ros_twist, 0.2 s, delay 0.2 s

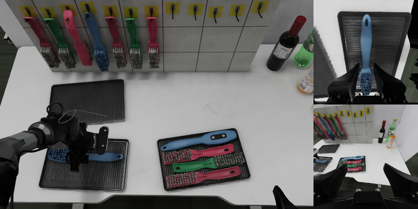R 102 -283 259, 86 16 -48, 13 -99 -10, 99. L 235 254 40, -3 1 -100, -100 2 3, 38. Camera -6 -2 853, 46 4 -89, 3 -100 -3

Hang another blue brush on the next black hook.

right_twist: {linear: {x: 0.000, y: 0.000, z: 0.000}, angular: {x: 0.00, y: 0.00, z: 0.00}}
right_gripper: {position: 0.099}
left_twist: {linear: {x: 0.000, y: -0.001, z: -0.024}, angular: {x: 0.00, y: 0.00, z: 0.00}}
left_gripper: {position: 0.038}
